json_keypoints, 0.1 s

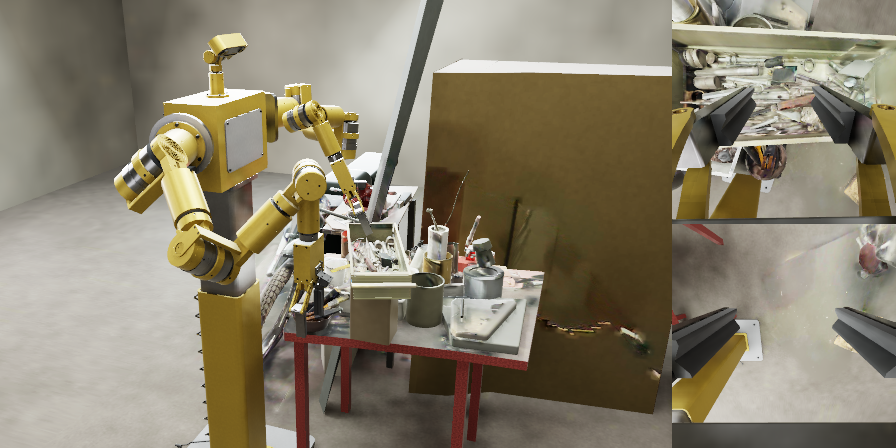R 431 -464 247, 0 1 -100, -1 -100 -1, 91. L 427 -5 332, 42 4 -90, 35 -93 12, 59. Camera 934 -1679 985, -32 88 -34, 94 34 0
{"right": {"points": [430.9, -465.3, 367.2, 431.4, -408.6, 247.8, 430.4, -519.5, 246.6]}, "left": {"points": [376.5, -9.7, 440.4, 441.0, -41.4, 336.5, 413.7, 32.1, 327.1]}}

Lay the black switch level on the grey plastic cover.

{"right": {"points": [430.9, -465.3, 367.2, 431.3, -408.5, 247.9, 430.4, -519.4, 246.6]}, "left": {"points": [389.8, -9.6, 410.2, 455.8, -39.5, 306.9, 427.9, 32.8, 297.6]}}
